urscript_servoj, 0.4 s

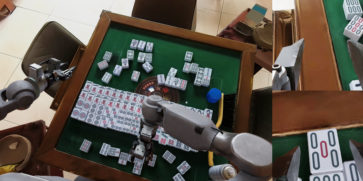R joints 36 50 -90 106 31 34 -82, 204 -127 28, -66 2 -75, 3 100 0, 51. L joints -21 -8 66 -121 -96 18 -29, 549 300 131, 81 -14 -57, -17 -99 0, 44. Camera 148 -132 992, 38 10 -92, 26 -96 0
servoj([0.6296, 0.8708, -1.5734, 1.8489, 0.5492, 0.5886, -1.4251]) # right
rq_move(106) # right
servoj([-0.3725, -0.1336, 1.1466, -2.1135, -1.6742, 0.3180, -0.5128]) # left
rq_move(129) # left

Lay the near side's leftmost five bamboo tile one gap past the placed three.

servoj([0.6312, 0.9107, -1.6631, 1.8568, 0.4838, 0.6063, -1.3203]) # right
rq_move(104) # right
rq_move(126) # left
